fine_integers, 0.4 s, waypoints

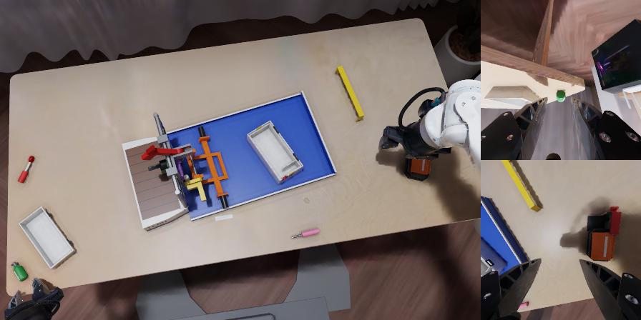R 433 -393 102, 12 15 -98, -37 -91 -18, 66. L 253 497 36, 66 41 -63, -53 85 0, 37. Camera 172 15 999, 31 -4 -95, -14 -99 0
43336,-39257,10186,-29164,5727,-1295,6562,25340,49685,3578,-6230,21807,3019,3676

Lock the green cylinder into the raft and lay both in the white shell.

43405,-48342,7681,-30795,5898,650,6560,25374,49781,3616,-6334,21745,3034,3784
